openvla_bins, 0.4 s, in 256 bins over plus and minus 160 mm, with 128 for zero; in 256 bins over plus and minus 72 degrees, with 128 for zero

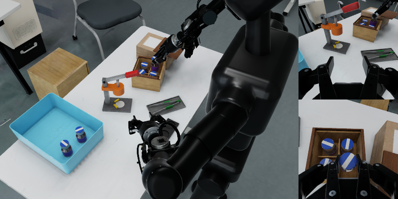R 31 -204 1439, -58 40 71, 22 -76 61, 36. L -27 67 1129, -24 -37 90, 97 -19 18, 61. Camera 1068, 1 -66 -75

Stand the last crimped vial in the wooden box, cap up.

128 149 151 128 128 128 94 128 128 128 128 128 128 178
